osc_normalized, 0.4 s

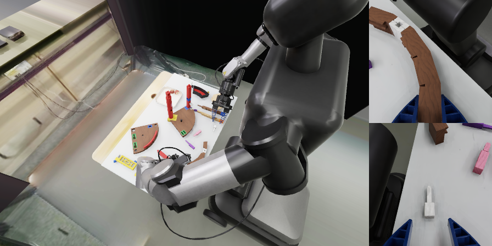R 187 -135 30, -10 77 -63, 99 12 -1, 38. L 209 184 22, -50 -59 -63, -77 64 0, 22. Camera 104 436 910, 24 -45 -86, -88 -47 0

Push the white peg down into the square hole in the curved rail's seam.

[-0.007, 0.054, -0.048, 0.000, 0.000, 0.000, 0.28, 0.000, 0.000, 0.000, 0.000, 0.000, 0.000, 1.00]
